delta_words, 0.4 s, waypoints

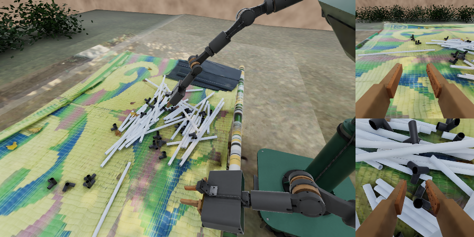R -55 613 862, -55 83 8, 12 -1 99, 24. L 27 476 237, -88 39 27, 30 2 96, 32. Camera 668, 0 64 77, 100 0 0

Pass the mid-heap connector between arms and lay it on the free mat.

R left 2 down 19 near 6 cw 2 tipleft 2 close 1 L close 2
